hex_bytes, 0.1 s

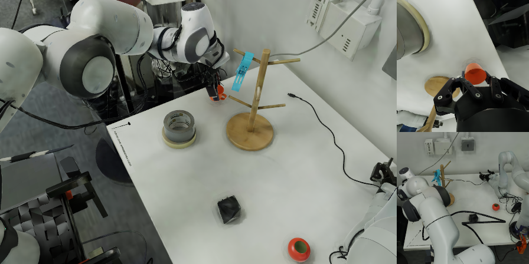R 68 816 832, 24 97 -4, 15 0 99, 58. Camera 865, 0 78 62, 100 0 0

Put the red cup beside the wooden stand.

80B801826800800800CC9
